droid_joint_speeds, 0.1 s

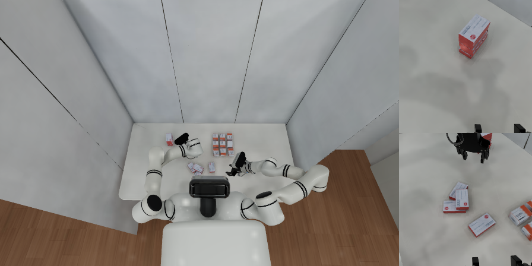R joints 29 55 -142 -118 -107 -33 173, 290 -149 158, 26 48 -84, 88 -47 0, 49. L joints -74 -103 141 64 129 81 -289, 430 119 106, 30 20 -93, 63 -77 4, 49. Camera -159 16 1396, 50 2 -87, -1 -100 -2

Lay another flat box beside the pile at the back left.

[0.00, 0.00, 0.00, 0.00, 0.00, 0.00, 0.00, 0.16, -0.19, -0.26, -0.14, -0.09, -0.07, 0.24, -0.45, 0.15]
